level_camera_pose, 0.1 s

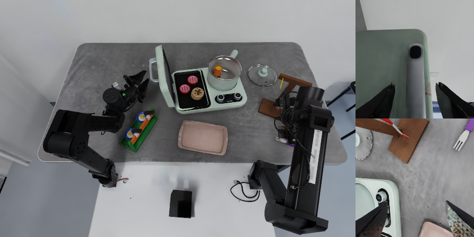R 369 642 360, 14 85 51, 8 50 -86, 64. L -146 649 566, 53 -9 84, -14 -99 -1, 45. Camera 860, -1 87 49, 100 1 0
R592661340514585551508550414064 L463662391553491584486401499045

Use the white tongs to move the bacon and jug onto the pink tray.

R596663342516584552481554418066 L459662386551500586491401506046
